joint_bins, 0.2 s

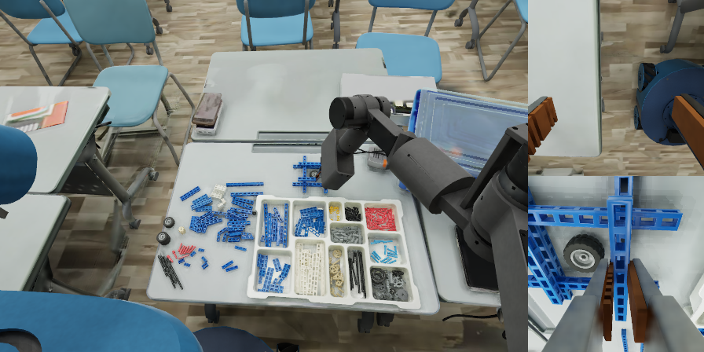R joints 15 73 -40 -80 -68 -71, 534 -288 44, 7 29 -95, -100 1 -7, 7. L joints -47 17 -115 -104 103 -48, 305 434 225, -2 -3 -100, 7 -100 2, 68. Camera 79 -212 749, 54 10 -84, 7 -100 -7

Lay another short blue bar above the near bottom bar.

129 129 133 130 127 124 10 128 128 128 128 128 128 255
